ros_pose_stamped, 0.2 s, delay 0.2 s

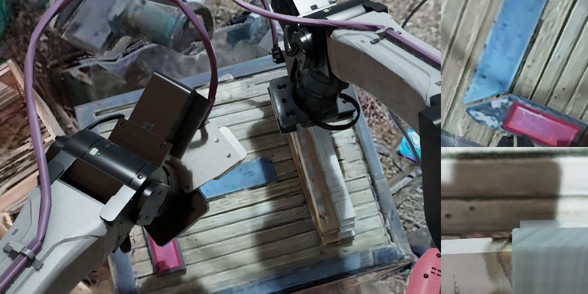R 354 -124 24, 1 3 -100, 15 -99 -3, 46. L 237 60 129, 19 -17 -97, -85 -53 -8, 1. Camera 59 23 799, 32 -3 -95, -10 -100 0
right_pose: {position: {x: 0.3541, y: -0.1237, z: 0.0245}, orientation: {x: -0.997, y: -0.076, z: -0.005, w: 0.015}}
right_gripper: {position: 0.0462}
left_pose: {position: {x: 0.2374, y: 0.0598, z: 0.1293}, orientation: {x: 0.865, y: -0.485, z: 0.126, w: 0.025}}
left_gripper: {position: 0.0011}

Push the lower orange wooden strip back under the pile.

right_pose: {position: {x: 0.3540, y: -0.1233, z: 0.0241}, orientation: {x: -0.997, y: -0.076, z: -0.005, w: 0.015}}
right_gripper: {position: 0.0401}
left_pose: {position: {x: 0.2270, y: 0.1323, z: 0.1605}, orientation: {x: 0.887, y: -0.443, z: 0.125, w: 0.024}}
left_gripper: {position: 0.0007}
